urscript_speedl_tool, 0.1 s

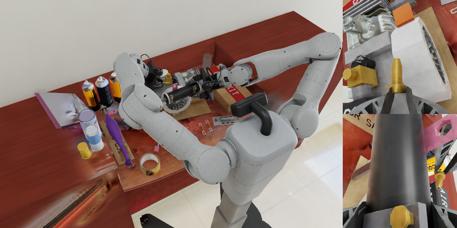R 74 912 919, -82 54 18, -34 -71 62, 48. L -48 923 983, 49 77 42, 5 45 -89, 16. Camera 1178, 0 76 65, 100 0 0

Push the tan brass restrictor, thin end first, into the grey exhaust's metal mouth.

speedl(in_tool([0.000, 0.000, 0.000, 0.00, 0.00, 0.00]), a=5) # right
rq_move(240) # right
speedl(in_tool([0.018, -0.021, -0.015, -0.66, -0.33, 0.86]), a=5) # left
rq_move(255) # left
